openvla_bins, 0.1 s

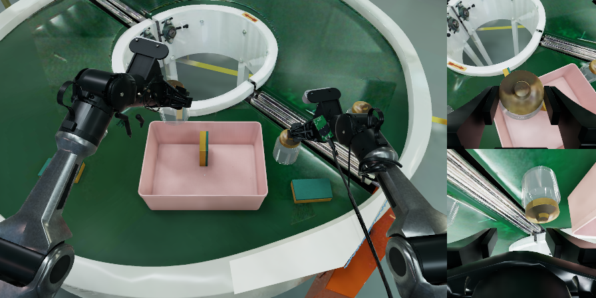R 222 -52 813, -13 -6 99, -98 15 -12, 69. L -117 -128 688, 28 -17 94, 92 33 -22, 58. Camera 756, 2 -58 -81

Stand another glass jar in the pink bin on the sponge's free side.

121 129 131 128 128 128 255 129 133 138 128 128 128 190
